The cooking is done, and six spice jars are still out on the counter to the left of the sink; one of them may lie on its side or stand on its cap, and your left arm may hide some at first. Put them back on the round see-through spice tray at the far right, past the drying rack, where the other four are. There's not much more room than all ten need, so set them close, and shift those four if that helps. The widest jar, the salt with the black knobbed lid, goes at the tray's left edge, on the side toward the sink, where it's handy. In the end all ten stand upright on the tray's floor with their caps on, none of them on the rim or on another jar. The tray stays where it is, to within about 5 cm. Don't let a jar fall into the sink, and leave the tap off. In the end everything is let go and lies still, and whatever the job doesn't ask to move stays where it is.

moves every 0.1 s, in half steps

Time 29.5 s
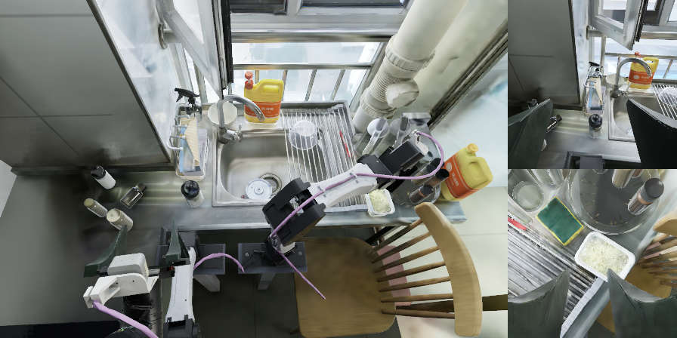C561 R612696354559566547564498423044 L459627292486481597599500514087

R388492526504462503500
R386494525503462505500
R385494523501462504500
R387496523501462504500
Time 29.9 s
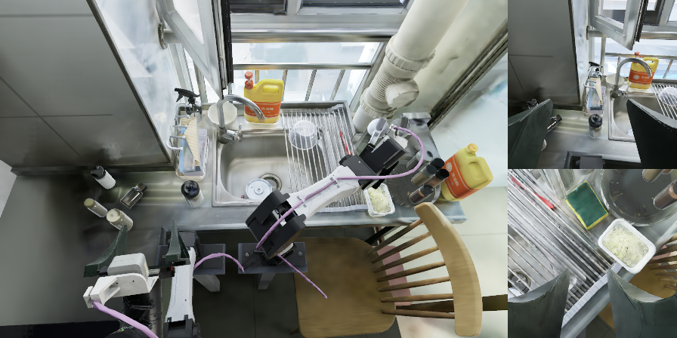C561 R597694357551566555574498433044 L459627292486481597599500514087

R389496522504462503500
R389496520504462503500
R388498518501462504500
R387498519501462504500
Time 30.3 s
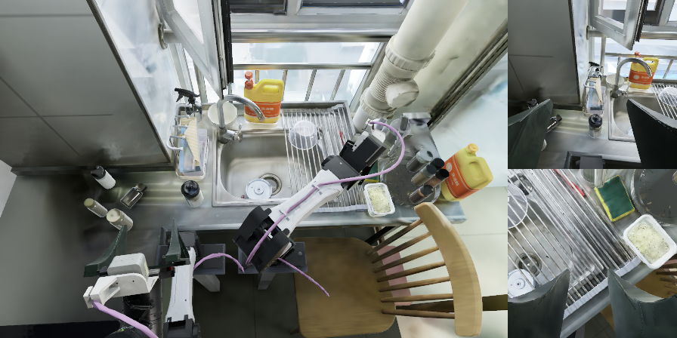C561 R582692359543565563584498445044 L459627292486481597599500514087

R388500518501464504500
R390502514501464504500
R390502512501466506500
R390502512501466506500
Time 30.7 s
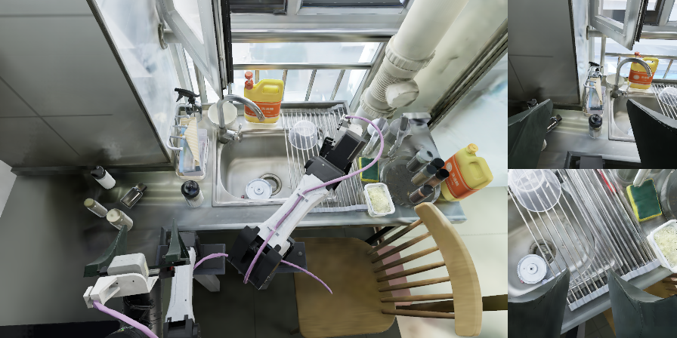C561 R567690362532564569592498460044 L459627292486481597599500514087

R393504510499466506500
R393504506499468506500
R396504505499472506500
R400506501497474506500
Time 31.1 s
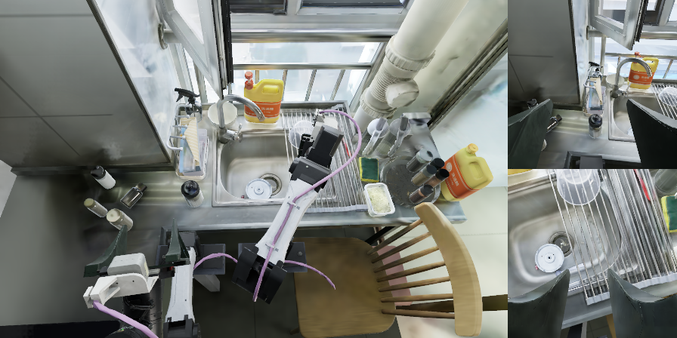C561 R551688365518564575597498478044 L459627292486481597599500514087

R403508498497476506500
R404508494497476506500
R406508492497476506500
R407510486495476505500
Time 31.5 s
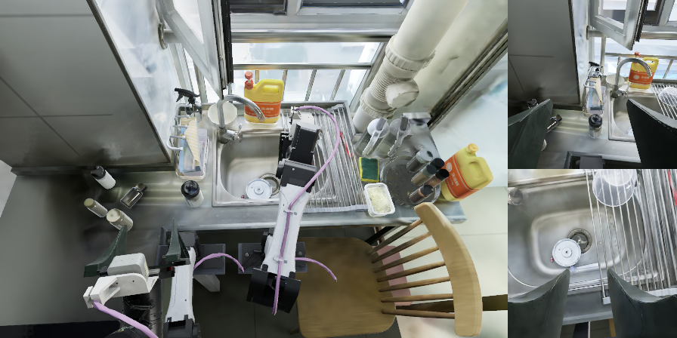C561 R536686366506563577600499494044 L459627292486481597599500514087

R407512484495476505500
R412510483495478503500
R412508481495478503500
R413510477495478503500
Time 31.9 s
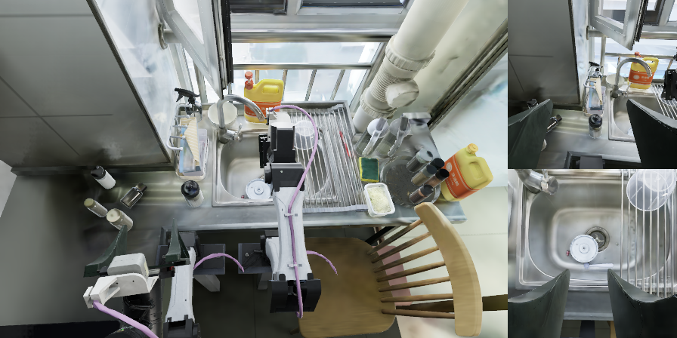C561 R520686365493564577600499510044 L459627292486481597599500514087

R417508478495478503500
R417508474498480502500
R418508472498478502500
R420510470496480501500
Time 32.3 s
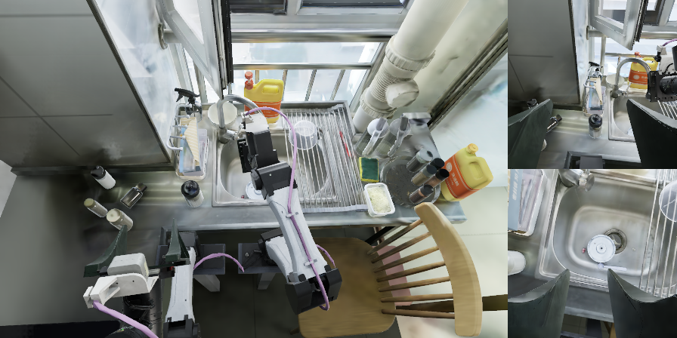C561 R505686362481564575597499525044 L459627292486481597599500514087

R422512469496480501500
R420512468496480501500
R422510469498480502500
R422508469500478502500
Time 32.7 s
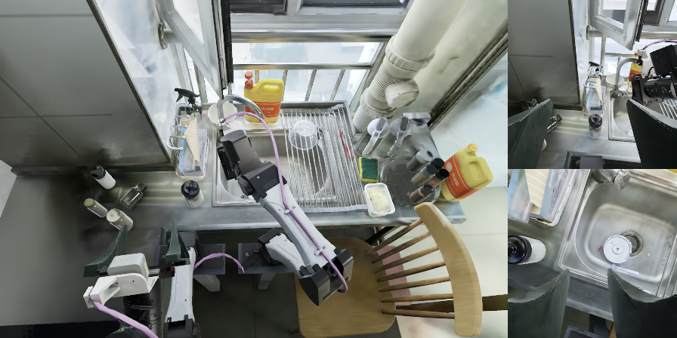C561 R491688358471565570592499539044 L459627292486481597599500514087

R422508469500478502500
R422510467498478502500
R422508467498478502500
R421506466500478502500
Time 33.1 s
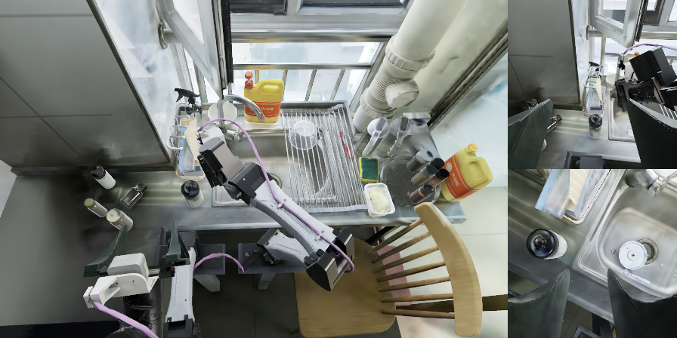C561 R478690353462566565585499552044 L459627292486481597599500514087

R419500466501476504500
R419498466501476504500
R419496466499476504500
R417492466499476504500
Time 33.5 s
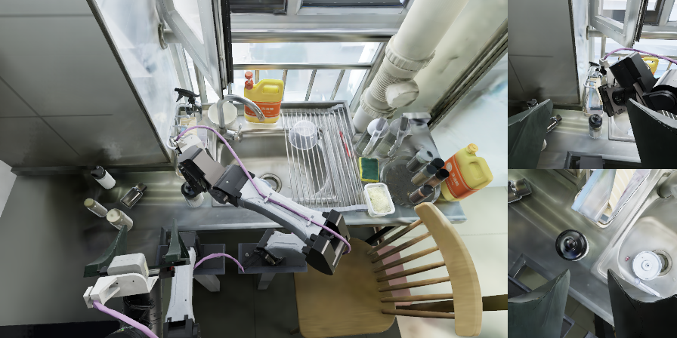C561 R465692348453566559577498563044 L459627292486481597599500514087

R415490465501474504500
R413490465501472506500
R415490463501472504500
R413492461499470504500
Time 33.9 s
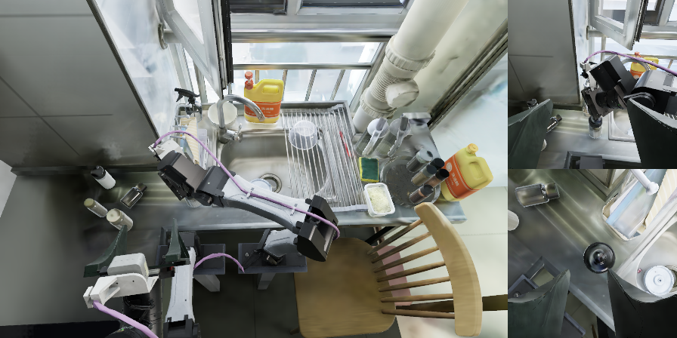C561 R451693344446566553569499572044 L459627292486481597599500514087

R412492457499468504500
R412494455499466504500
R411496452499464504500
R409498452499464504500
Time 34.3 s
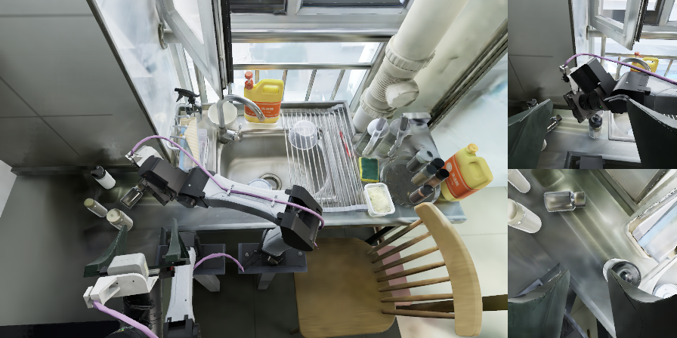C561 R438695340439565546559499581044 L459627292486481597599500514087

R411500450498464502500
R411504449498462502500
R409508448497462504500
R411508449497462504500
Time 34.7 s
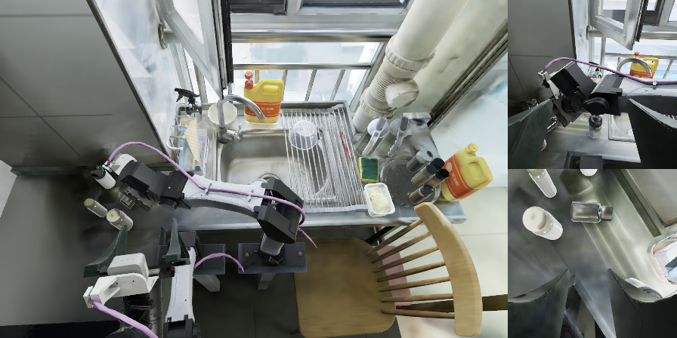C561 R424698336433565536547499588044 L459627292486481597599500514087

R416516447498464502500
R418520448500464502500
R422522448500466502500
R445514456498472502500
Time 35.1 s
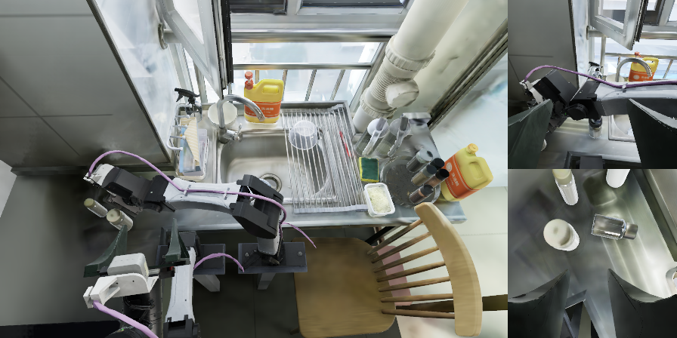C561 R412703331430566528536498593044 L459627292486481597599500514087

R454510460497474504500
R455506464497476506500
R455506464497478504500
R462510463498480502500
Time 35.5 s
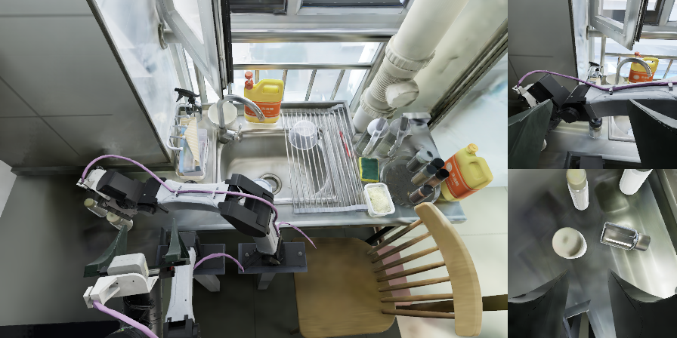C561 R407707330428566524530498595044 L459627292486481597599500514087

R468506464498480502500
R471500467497482504500
R471498469497484504500
R471498469497484504500
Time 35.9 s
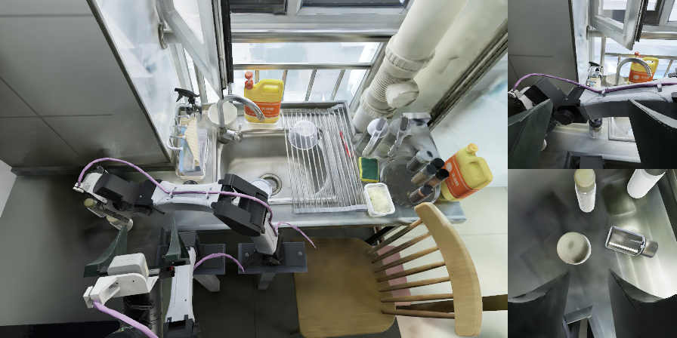C561 R404709329428566521527498596044 L459627292486481597599500514087

R473500469497484504500
R475500469497484504500
R479496470497486504500
R483492471497486504500
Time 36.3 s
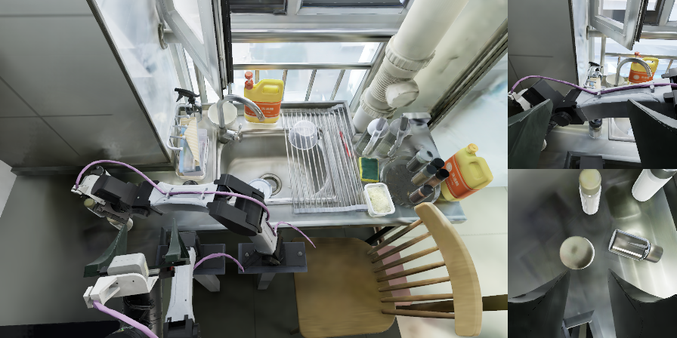C561 R402710328427566520525498597044 L459627292486481597599500514087

R484488473497488504500
R486488473497488504500
R486490473497488504500
R486490473497488504500
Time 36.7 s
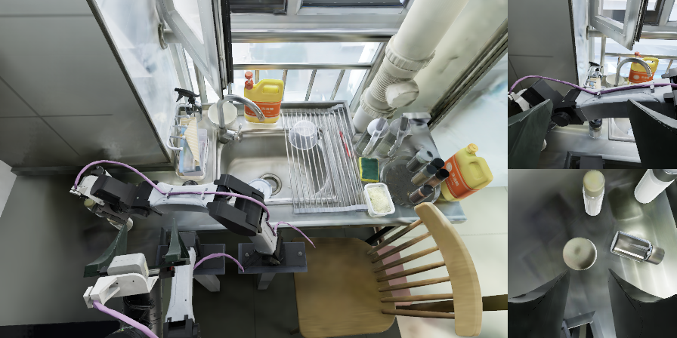C561 R401710327426565518523499597044 L459627292486481597599500514087

R490492478497490504500
R494496487498494502500
R497498495
hold
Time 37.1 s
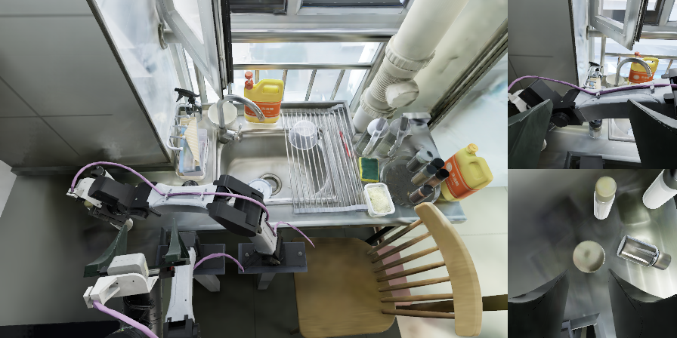C561 R400709325425564515519500598044 L459627292486481597599500514087

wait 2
R502504500
R502504500
R502504500
hold
R495516503500502500528
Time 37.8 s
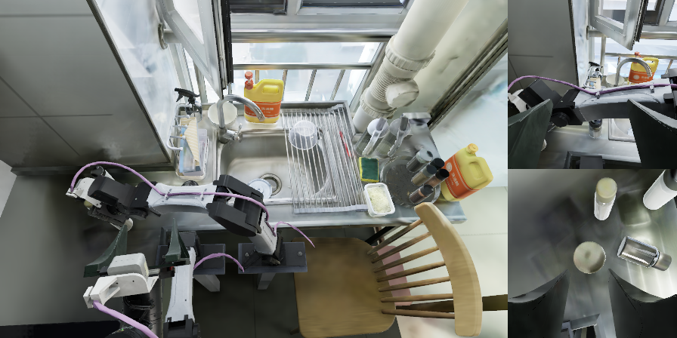C561 R400709324425564514519500598050 L459627292486481597599500514087

R489528504500500500528
R489530504500500498515
R493532503
R493528503
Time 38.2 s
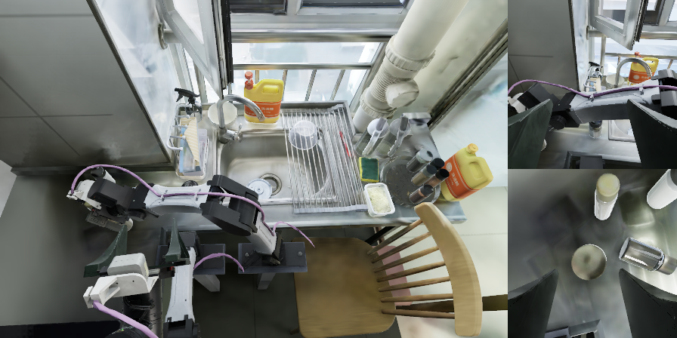C561 R398713325426565514519500598072 L459627292486481597599500514087

R491524503
R495524503
R498526502
R500526502
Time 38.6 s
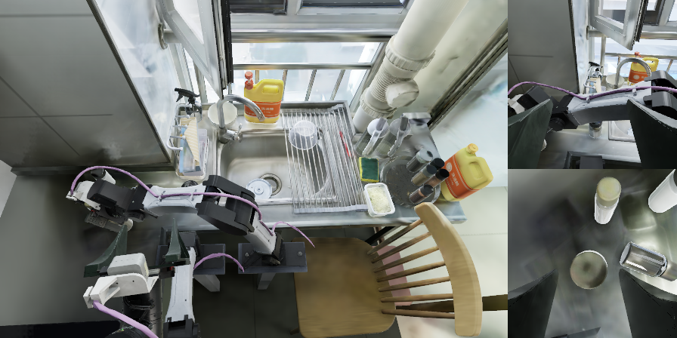C561 R396715325425564514519500598072 L459627292486481597599500514087

R500528502
R502528500
R504526501
R508520501
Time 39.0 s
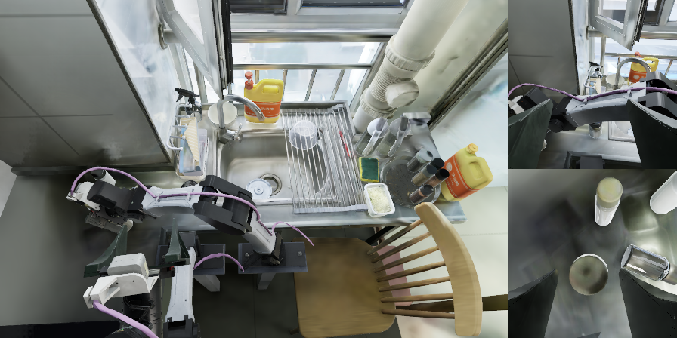C561 R395717325425564514519500598072 L459627292486481597599500514087

R508518499
R508516499
R508516499
R508516499
R510518500
R510516500
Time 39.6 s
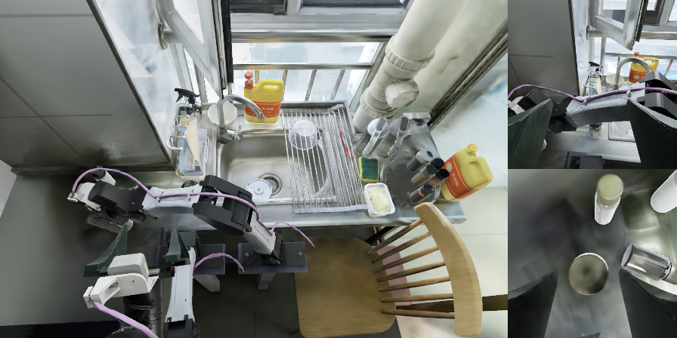C561 R396718325425565514519500598072 L459627292486481597599500514087

R506510501
hold
hold
hold
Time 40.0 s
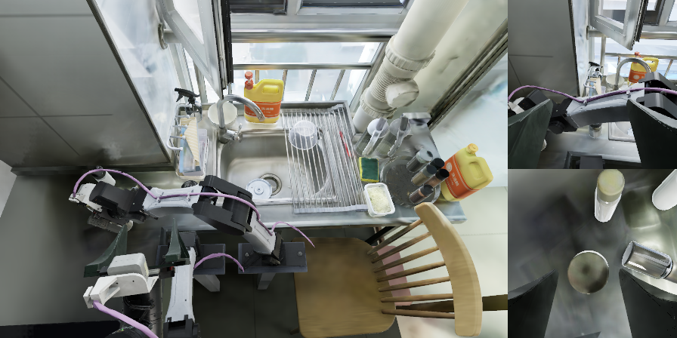C561 R396719325425565514519500598072 L459627292486481597599500514087

R502500500500502500460
R502500500500502500460
R500500500500500500460
R500500500500500500460
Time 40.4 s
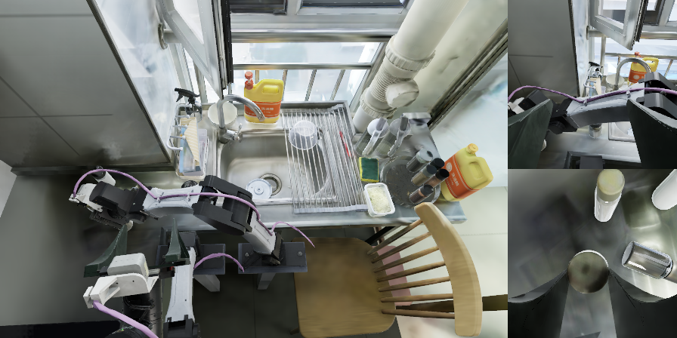C561 R396719325425565514519500598045 L459627292486481597599500514087

R500500500500500500460
R500500500500500500460
R498492500500500502490
R494484501501500504490
R489470502501500508490
R483458503502500511490
R484446501502500511490
R485436504502500511490
R488422502502500511490
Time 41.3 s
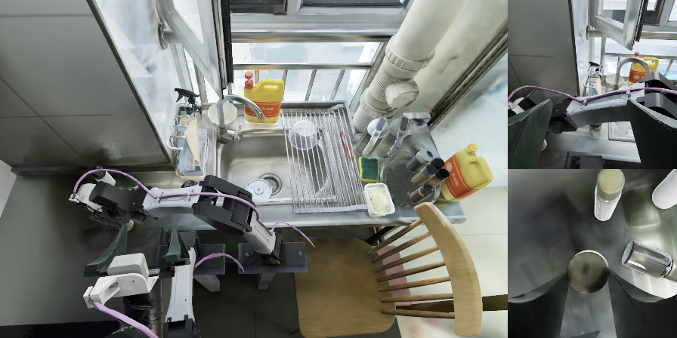C561 R396719325426566514519500598045 L459627292486481597599500514087

R489410502502500512490
R492396501502500514490
R494384499503500517490
R504374499503500517490
